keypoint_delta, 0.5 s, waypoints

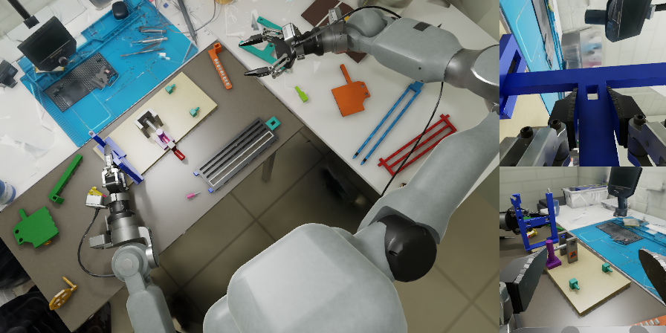R -14 862 508, -97 17 -16, -16 0 99, 81. L -363 973 310, -25 0 97, 0 -100 0, 24. Camera 1074, 0 96 26, 100 0 0

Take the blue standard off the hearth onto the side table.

R500500500499500505501500496 L510500490500524499500476499
